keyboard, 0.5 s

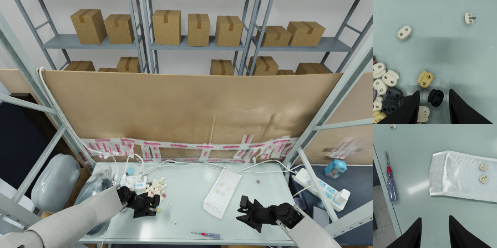R 236 832 281, -61 75 28, 41 0 91, 30. L -148 917 326, 55 83 0, 1 0 -100, 31. Base. Camera 944, 1 71 71, 100 -1 0

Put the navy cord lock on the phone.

L> f11
